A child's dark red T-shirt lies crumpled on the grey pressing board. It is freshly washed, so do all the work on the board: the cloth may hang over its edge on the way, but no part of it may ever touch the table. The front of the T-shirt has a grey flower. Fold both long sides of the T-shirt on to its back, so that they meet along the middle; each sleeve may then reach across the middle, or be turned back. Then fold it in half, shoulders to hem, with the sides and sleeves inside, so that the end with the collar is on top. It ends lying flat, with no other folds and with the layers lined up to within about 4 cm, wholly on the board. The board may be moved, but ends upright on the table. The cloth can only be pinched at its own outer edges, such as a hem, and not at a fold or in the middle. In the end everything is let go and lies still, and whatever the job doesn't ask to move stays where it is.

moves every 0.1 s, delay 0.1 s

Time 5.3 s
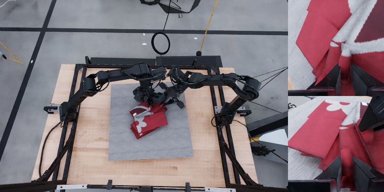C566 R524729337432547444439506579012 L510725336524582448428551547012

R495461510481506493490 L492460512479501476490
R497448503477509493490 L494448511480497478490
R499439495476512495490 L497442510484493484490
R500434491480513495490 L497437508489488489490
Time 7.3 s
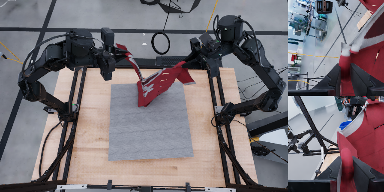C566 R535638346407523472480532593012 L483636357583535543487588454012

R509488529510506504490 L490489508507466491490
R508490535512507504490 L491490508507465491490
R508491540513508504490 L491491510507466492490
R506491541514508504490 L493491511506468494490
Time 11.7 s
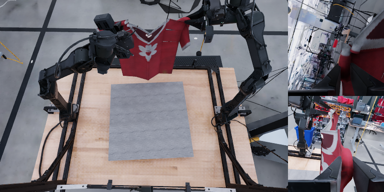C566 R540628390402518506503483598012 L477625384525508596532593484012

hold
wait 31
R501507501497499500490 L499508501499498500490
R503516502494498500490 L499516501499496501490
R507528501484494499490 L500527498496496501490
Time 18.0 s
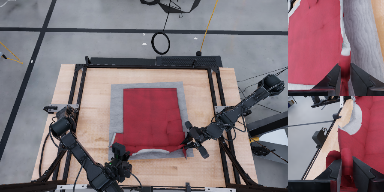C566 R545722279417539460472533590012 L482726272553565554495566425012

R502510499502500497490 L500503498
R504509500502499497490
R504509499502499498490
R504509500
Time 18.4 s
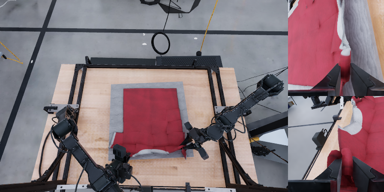C566 R545722279417539460472532590012 L482727272553565555495567426012

R504509500501499497490
R504509500501499497490
R504509500501499497490
R504509500501499497490
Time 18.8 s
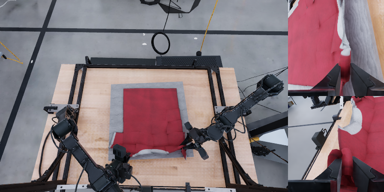C566 R545723279417539460472532590012 L482727272553565555495567426012

R503508500501499498490
R504508500502499498490
R504509499501499497490
R503508499501499497490
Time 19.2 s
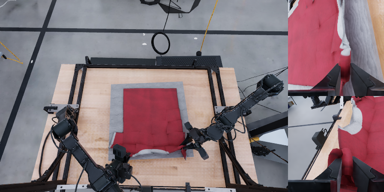C566 R545723279417539461472532591012 L482727272553565555495567426012

R503507500
R503507500
R504507500
R504507499
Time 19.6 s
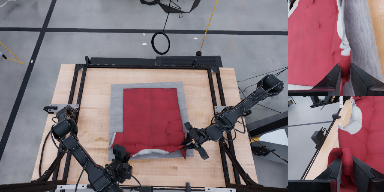C566 R545723279417540461472532591012 L482727272553565555495567426012

R503507500
R503508500
R503507500
R503507500
R503507500
R503508496503499499490 L500502497502500500490
R503510492505500499490 L500503497504499500490
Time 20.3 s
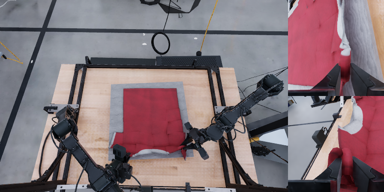C566 R545723279417540460472532591012 L482727272553564555495567426012

R503511489504500499490 L500504495503499500490
R504512489503499498490 L500504495
R505512493502498497519 L500503497500500500519
R505512498502498496519 L500501499500500500519
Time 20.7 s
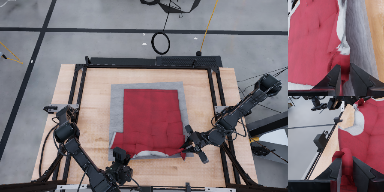C566 R544722275415537462472529591013 L482728270553563557496569428013

R512507502502499496515 L494494501500500500516
R518500504502499496500 L488488501
R522493513501501493500 L483482506500502503500
R521488523501504491500 L481480511500503507500
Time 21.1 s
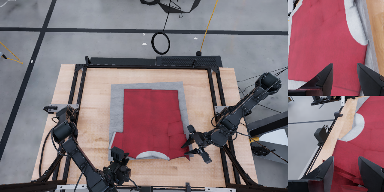C566 R550723276419545462473528592030 L478724270553563557495569428030

R511493534501513482500 L487487521504508518500
R499496538500520474500 L494495527507512528500
R496500538497523470500 L497501530507515531500
R497502535496524471500 L497502527504516529500
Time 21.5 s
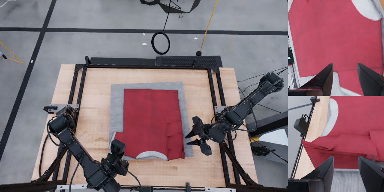C566 R552722291431570480505532595030 L475720280538574555463567436030

R498504533495525472500 L496503526501516527500
R498503533495526473500 L497505525499517526500
R498506532494526474500 L497505524498517524500
R498507531494527474500 L497507522497518522500
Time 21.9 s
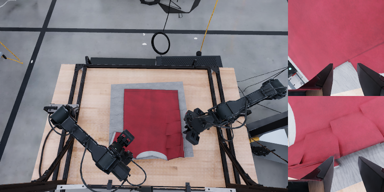C566 R552723304457590495549528582030 L474722290521585548429547448030

R498508530493527475500 L497508522495518520500
R499508529492528476500 L497508522494519518500
R499509528492529477500 L497509522493519517500
R498509528492529477500 L498510522493519516500
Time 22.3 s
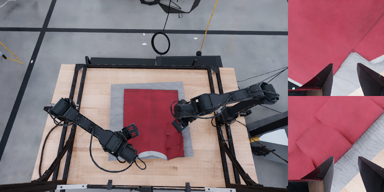C566 R551726315484599496580515558030 L473725298510592539410525463030

R498510527492529477500 L498511521491520514500
R498510527492529477500 L498511520490520512500
R499510522493524481500 L498511516492516509500
R499508518494520485500 L498509513493513507500
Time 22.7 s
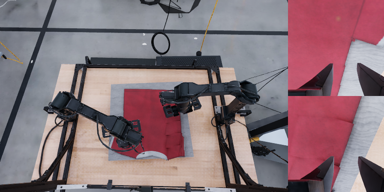C566 R550730327514598485598488517030 L472729307499597525401502489030

R500504509497511492500 L498505507496507504500
R500501502499503497500 L500502503499502502500
hold
hold
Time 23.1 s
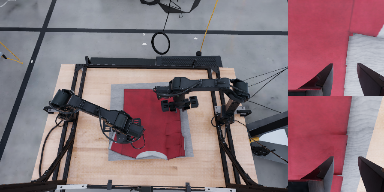C566 R549731328518596481598483509030 L473730309498598521400499495030

hold
hold
hold
hold
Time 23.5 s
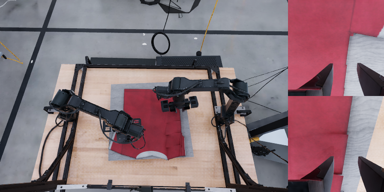C566 R549731329519596481598483509030 L473730309498598521400499495030

hold
hold
hold
hold
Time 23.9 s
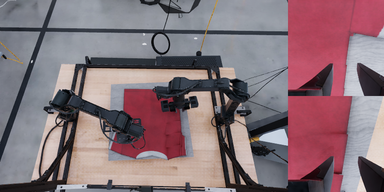C566 R549731329519596481598483509030 L472730309498598521400499495030

hold
hold
hold
hold
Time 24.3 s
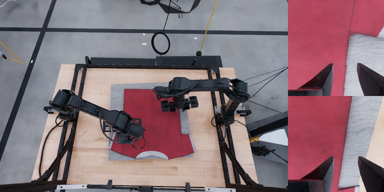C566 R549731329519596481598483509030 L472730309498598521400499495030

hold
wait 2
R501507499 L500507500
R502515499 L499515501
R502519498 L499519502
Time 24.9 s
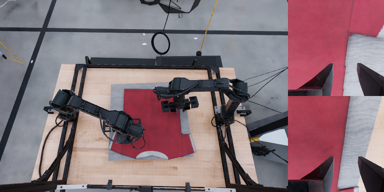C566 R550733328520596481598482509030 L472732309497598522400498495030

R501519498 L500519502
R501511499500501500470 L500511501500501500470
R501504500500501500470 L500503500500501500470
R502501501500500500483 L501500500500500499482
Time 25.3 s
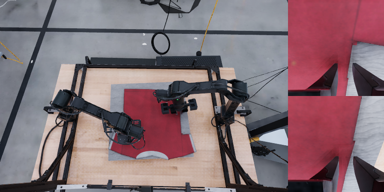C566 R551739328519596481598482509013 L472738310498598521400499495012

R500500500500500500488 L500500500500500500488
R500500500500500500488 L500500500500500500488
R499500500500500500488 L500499500500500500488
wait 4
R500493500500500504490 L500493501500500498490
R500486500500500508490 L501485500500500497490
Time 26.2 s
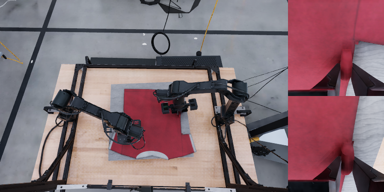C566 R550738328518597481598484509013 L472737310499598521400500495012

R496473500499500516490 L506473500500500494490
R493464499498500521490 L509464500500500493490
R485461498498500518490 L516462501500500491490
R481464498498500512490 L520464502501500491490
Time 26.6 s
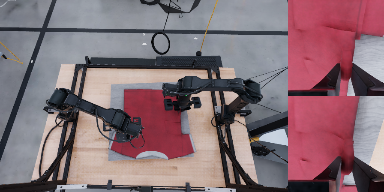C566 R548727328497598479600505508013 L475726310506597522400507495012

R472470497499500507490 L528471502501500491490
R467477497499500504490 L533477502501500491490
R463486496 L537487502500500493490
R461491496500500499490 L538492503500500495490
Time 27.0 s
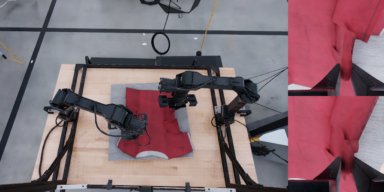C566 R535716327488597478599514509013 L488715310519596522402521495012

R463503496501500497490 L537503503500500499490
R466512497501500496490 L535512502500500503490
R473517498500500497514 L527518501500500501514
R479518499500500499512 L520519501500500498513
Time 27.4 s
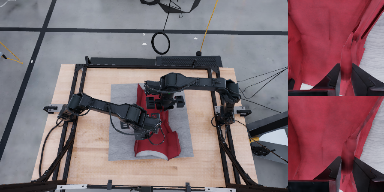C566 R521719325492597479599510509014 L501718312519596523402520495013

R489512499500500500509 L511513500500500498510
R496505499 L503506501
L500501501
hold
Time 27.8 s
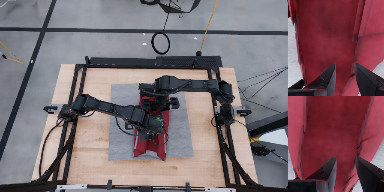C566 R518723325492597479599510509024 L504722311520595522403522495023

hold
hold
hold
R507498503 L493499500
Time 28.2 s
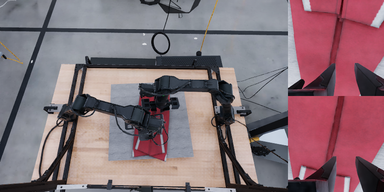C566 R518723325492597479599510509024 L504722311520595522403522495023

R515496506 L485498500
R532494509 L468495497
R545493510 L455492495
R537495502503495502500 L464493487499494496500
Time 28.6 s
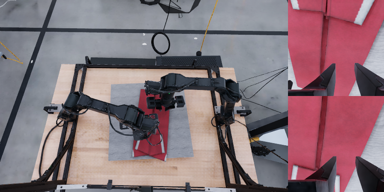C566 R530721328492597479599510509024 L493719311520595522403522495023

R522496492507490504500 L480496482497487493500
R507498475512482506500 L496498477495478488500
R501500466516477508500 L504498476494473484500
R498501462517475510500 L508500476491471483500
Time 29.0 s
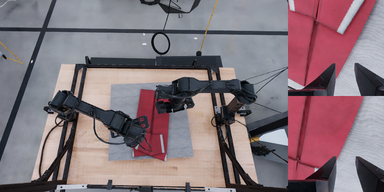C566 R535719319488599490594514532024 L489718302529593524412536469023

R497502465516477511500 L507502476489471483500
R497503467515478511500 L508503476488472483500
R497504467515478511500 L508504476488472483500
R498506467514479511500 L507505476486473483500
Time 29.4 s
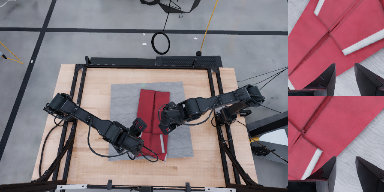C566 R534721306474596506575517564024 L492718293542588524442546433023

R497507466514479511500 L507507476485474483500
R497507467513480512500 L507509476483474484500
R497508467512481513500 L507508477482475484500
R497510467511482513500 L507510477482475484500
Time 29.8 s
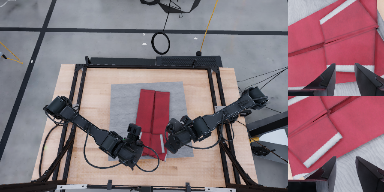C566 R533724292456589512551514585024 L494721284553582522482537409023

R497510467511482513500 L507511477481476484500
R497511467511483513500 L506513477480477485500
R498512467510484513500 L506513477478477485500
R498511473508487511500 L505511482482482488500
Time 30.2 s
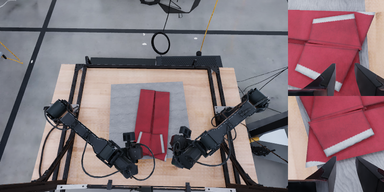C566 R532728279437577511527508596024 L497726275564574520519510402023

R498509480506490508500 L504510485486486491500
R498505491503495504500 L502506492493493496500
R500502497 L500503498498498499500
hold
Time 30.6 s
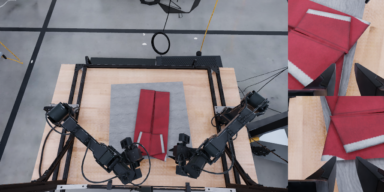C566 R532730273431572509517504599024 L498728271567571519532496405023

hold
hold
hold
R492499494500504500500 L491501500500504500500
R484500487500507500500 L482501501500508500500
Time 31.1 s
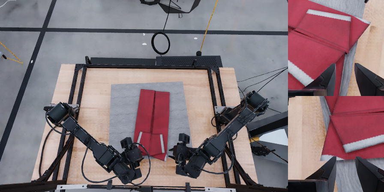C566 R531731273431572510518504598024 L497729271568571519530496405023

R476504484500510501500 L479508501500512500500
R472511485500511500500 L481513502500514500500
R480516492500507500500 L493517501500509500500
R490517500 L504517500500503500500
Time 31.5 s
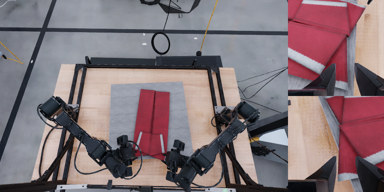C566 R521734267433572519532504595024 L490733272570571507513497401023

R497511502500500500476 L506510500499500500476
R500504500500500500476 L502505500500500500476
R500500499500500500488 L500501500500500500488
R500500500500500500489 L499500500500500500489
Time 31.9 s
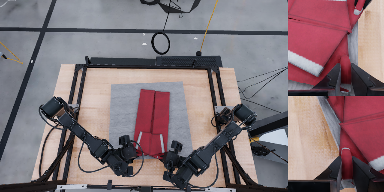C566 R521737268433571519531504595012 L492735272570571507514496401012

R500500500500500500489 L500500500500500500489
L500500500500500500489
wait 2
R500492501498500499490 L500493500498500502490
R500484501495499498490 L500485501495501503490
R500467506488499497490 L501468505489501506490
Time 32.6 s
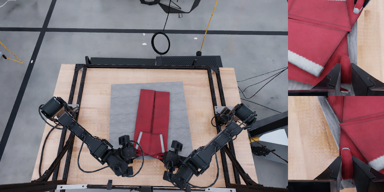C566 R521735268433572518531505595012 L491734272569573506514495401012

R500457509484498496490 L502457509485502508490
R501450517484498496490 L503449517485503508490
R502448522485497497490 L503449522486504507490
R503450532486496497490 L503452531487504506490
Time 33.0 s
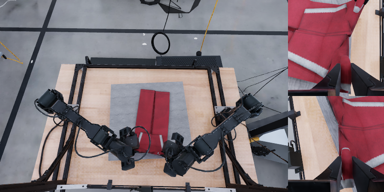C566 R521718273437578502531523592012 L493717277561579490513477404012

R503453537487496498490 L504455536487504505490
R505461545488496499490 L505462544488505504490
R505466549489496499490 L505466549489505503490
R506474553490495499490 L505473554489505503490
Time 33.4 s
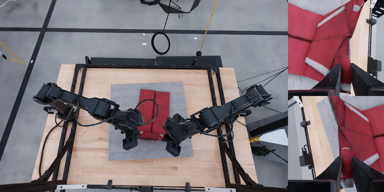C566 R522701289440578485528538588012 L495700294554580473511462408012

R506477555490496500490 L506477555489505502490
R506484558490496501490 L506485556487504502490
R507490559490496501490 L506492558486503501490
R507501558492496501490 L507501559485502500490
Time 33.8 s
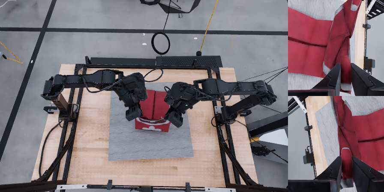C566 R524693312441575470523551583012 L497692317550575457507447416012

R506508557493496501490 L507508559485501499490
R506516556491496502490 L506515557486500497490
R506520557490496503490 L506519555488501496490
R505525550489496503490 L505525550490502496490
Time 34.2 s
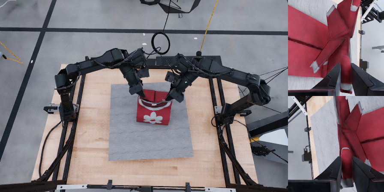C566 R527697335441570459518561577012 L500697340551564442506431428012

R505528544490496503490 L505527544492502496490
R504533537492497503490 L505532537493503497490
R503537534493497503490 L504536534494504497490
R502538526496496503490 L503537526495504497490
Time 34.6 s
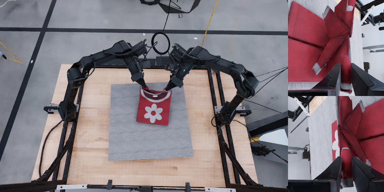C566 R529709353441561447512572569012 L502709358551555434500423436012

R502536520498495503490 L502535521497504496490
R502535515502494502490 L502534515498503496490
R501534512504494501490 L502534513499503495490
R501528508503495501490 L501528508497502496490
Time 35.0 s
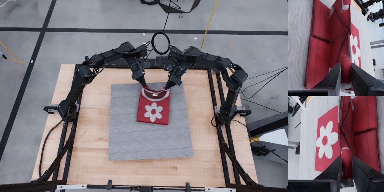C566 R530723360443558442505573568012 L502724366550549429493420440012

R501523504501496500490 L501522504496502497490
R500512502 L500511501
R500504501 L500503500
hold
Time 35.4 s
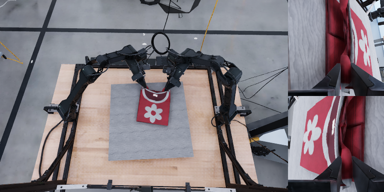C566 R530731362446559440501572570012 L502731367550545426489419443012

hold
hold
R500500500500500500519 L500500500500500500519
R500499500500500500519 L500499500500500500519
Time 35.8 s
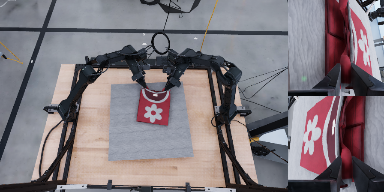C566 R530731362446559440501572570013 L502731367550545426489419443013

R505495499500500500516 L496495500500500500516
R511490499 L491491500
R519479496502499500540 L479481498503501501540
R524471493505498499540 L470473496506502502540
